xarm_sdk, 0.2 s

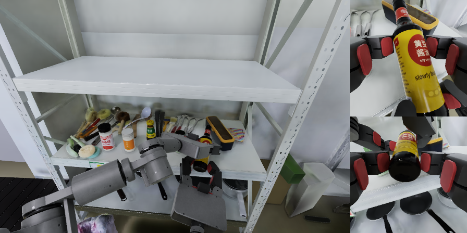R 694 -132 59, 98 -20 -3, -20 -94 -27, 46. L 797 -157 82, 68 -51 -53, -59 -81 2, 45. Base. Camera 130 0 625, 87 0 -50, 0 -100 1
right.set_servo_cartesian([693.6, -132.1, 58.6, -96.7, -73.9, -95.2])
right.set_gripper_position(366)
left.set_servo_cartesian([797.3, -156.6, 82.4, 177.3, -58.1, -34.0])
left.set_gripper_position(362)
base.move(0.0, 0.0, 0.0)

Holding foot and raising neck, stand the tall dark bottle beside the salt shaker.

right.set_servo_cartesian([704.6, -135.5, 60.9, -96.2, -75.0, -95.5])
right.set_gripper_position(355)
left.set_servo_cartesian([804.6, -158.5, 93.6, 177.8, -59.1, -34.8])
left.set_gripper_position(336)
